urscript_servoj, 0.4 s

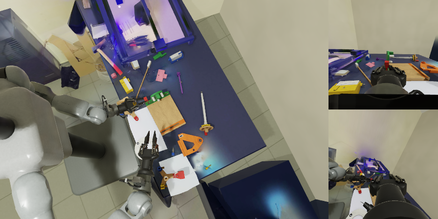R joints -7 1 -48 111 53 24 -28, 461 -152 340, 46 87 -20, 85 -36 38, 29. L joints 71 -75 6 -98 -13 1 -41, 492 89 89, 98 6 -20, 6 -100 2, 20. Camera 461 -308 1344, 9 23 -97, 93 -36 0
servoj([-0.1229, 0.0228, -0.8364, 1.9401, 0.9178, 0.4137, -0.4928]) # right
rq_move(172) # right
servoj([1.2348, -1.3041, 0.1035, -1.7174, -0.2199, 0.0222, -0.7163]) # left
rq_move(199) # left

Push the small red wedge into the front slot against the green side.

rq_move(170) # right
servoj([1.1870, -1.3262, 0.1517, -1.6760, -0.2560, 0.0586, -0.7941]) # left
rq_move(255) # left
